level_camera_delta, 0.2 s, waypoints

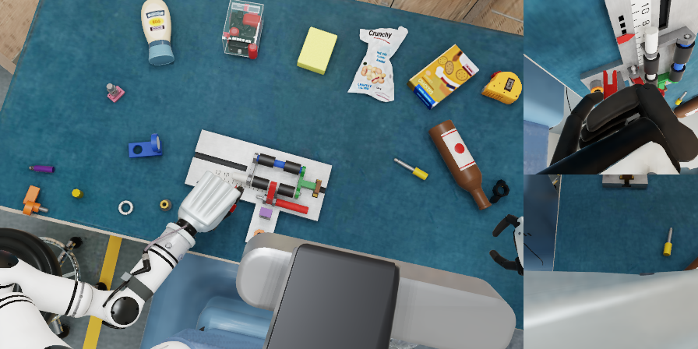R 442 934 52, -56 82 15, 26 0 97, 25, tips -31 81 134, -35 121 133, -30 80 72, -46 83 67, -64 89 60. L -63 1026 133, 54 84 -12, 52 -22 82, 16, tips 33 84 132, 38 116 130, 32 81 71, 49 85 65, 65 90 57. Camera 1125, 0 98 19, 100 0 0

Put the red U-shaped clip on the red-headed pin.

R500500500500500500505t500500500i500500500 L533500517476481484484t500500500r500500500
